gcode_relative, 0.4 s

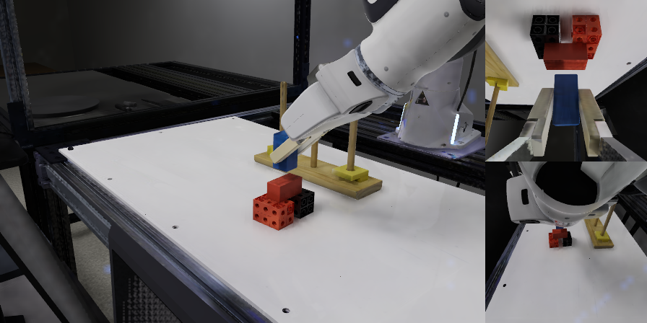R 582 86 117, 9 -70 -71, 99 13 0, 28. Camera 1068 589 352, -58 -74 -34, -79 62 0

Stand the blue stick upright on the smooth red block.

G91 G1 X-0.4 Y0.2 Z-12.2 A0.0 B0.0 C0.0 S0.0
